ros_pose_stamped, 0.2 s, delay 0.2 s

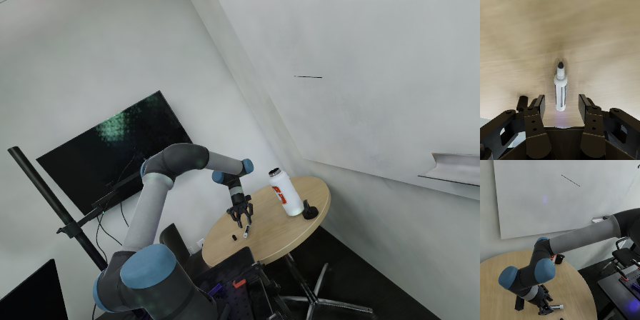R 604 145 39, -64 -13 -76, 20 -98 0, 44. Camera -299 -545 546, 85 49 -18, 35 -79 -50
pose: {position: {x: 0.6036, y: 0.1455, z: 0.0394}, orientation: {x: 0.932, y: 0.097, z: -0.346, w: 0.034}}
gripper: {position: 0.0440}

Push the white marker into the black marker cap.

pose: {position: {x: 0.5997, y: 0.1454, z: 0.0315}, orientation: {x: 0.932, y: 0.098, z: -0.348, w: 0.037}}
gripper: {position: 0.0442}
